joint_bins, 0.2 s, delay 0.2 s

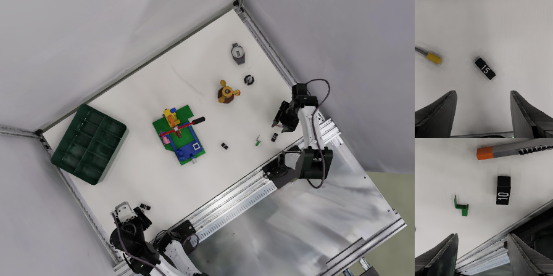R joints -36 81 52 -69 -9 26, 151 -363 92, -1 21 -98, -89 -45 -9, 47. L joints 18 46 57 -62 15 18, 190 334 217, 66 -7 -75, -9 -100 0, 47. Camera 205 -15 1425, 6 -4 -100, -56 -83 0

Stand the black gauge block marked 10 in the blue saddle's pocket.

129 129 123 134 129 129 138 128 128 128 128 128 128 142
